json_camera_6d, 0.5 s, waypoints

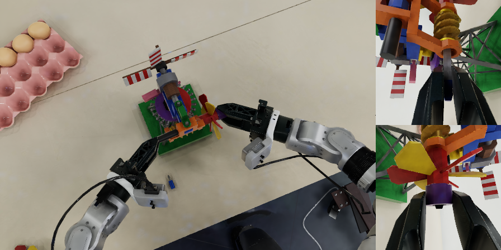R 67 -24 758, -93 -27 24, -8 -49 -87, 24. L -63 35 734, 56 -73 38, 7 50 86, 8. Camera 829, 0 -28 -96
{"right": {"position": [0.067, -0.024, 0.758], "rotation": [-0.357, 0.826, -0.437, -0.078, -0.493, -0.867], "gripper": 0.024}, "left": {"position": [-0.063, 0.035, 0.734], "rotation": [0.825, 0.454, -0.335, 0.073, 0.504, 0.861], "gripper": 0.008}}

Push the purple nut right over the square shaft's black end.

{"right": {"position": [0.066, -0.022, 0.757], "rotation": [-0.348, 0.826, -0.444, -0.077, -0.497, -0.864], "gripper": 0.000}, "left": {"position": [-0.060, 0.035, 0.735], "rotation": [0.822, 0.457, -0.340, 0.076, 0.504, 0.860], "gripper": 0.000}}
